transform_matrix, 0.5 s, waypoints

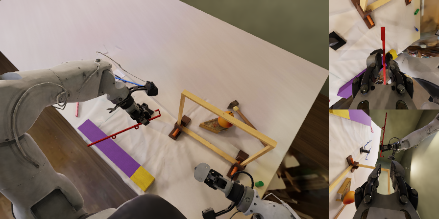R 344 18 250, -16 98 -6, -22 2 98, 26. L 369 288 219, 16 -56 -81, -38 -79 47, 7. Camera 177 17 868, 38 33 -86, 66 -75 0
right matrix: -0.962 -0.219 -0.164 0.344 -0.173 0.020 0.985 0.018 -0.212 0.976 -0.057 0.250; gripper: 0.026
left matrix: 0.908 -0.385 0.164 0.369 -0.235 -0.794 -0.561 0.288 0.346 0.471 -0.811 0.219; gripper: 0.007

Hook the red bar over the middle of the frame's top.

right matrix: -0.867 -0.331 -0.373 0.283 -0.397 0.004 0.918 0.057 -0.302 0.944 -0.135 0.165
left matrix: 0.951 -0.303 0.067 0.365 -0.072 -0.425 -0.903 0.204 0.302 0.853 -0.425 0.211; gripper: 0.000
